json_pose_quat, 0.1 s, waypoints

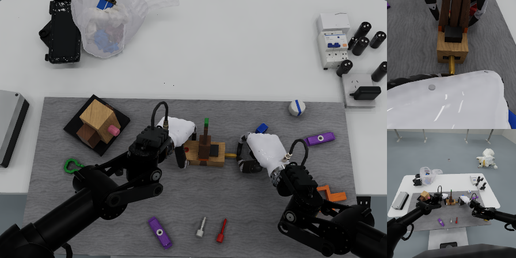R 440 -97 46, 9 76 -64, 100 -5 8, 0, tips -54 123 180, -63 152 201, -63 120 151, -83 124 141, -103 129 132. L 445 17 64, -25 -45 -86, 96 -20 -17, 52, tips 35 104 188, 38 190 198, 43 127 147, 64 131 139, 85 135 132. Camera 150 3 977, 36 1 -93, 2 -100 0
{"right": {"position": [0.440, -0.097, 0.046], "rotation": [0.264, -0.644, -0.637, -0.332], "gripper": 0.000, "thumb": [-0.054, 0.123, 0.180], "index": [-0.063, 0.152, 0.201], "middle": [-0.063, 0.120, 0.151], "ring": [-0.083, 0.124, 0.141], "little": [-0.103, 0.129, 0.132]}, "left": {"position": [0.445, 0.017, 0.064], "rotation": [0.096, 0.735, 0.624, -0.249], "gripper": 0.052, "thumb": [0.035, 0.104, 0.188], "index": [0.038, 0.190, 0.198], "middle": [0.043, 0.127, 0.147], "ring": [0.064, 0.131, 0.139], "little": [0.085, 0.135, 0.132]}}

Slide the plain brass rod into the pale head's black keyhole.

{"right": {"position": [0.442, -0.091, 0.047], "rotation": [0.262, -0.642, -0.639, -0.333], "thumb": [-0.054, 0.122, 0.180], "index": [-0.063, 0.152, 0.200]}, "left": {"position": [0.443, 0.017, 0.062], "rotation": [0.098, 0.734, 0.623, -0.253], "gripper": 0.006}}
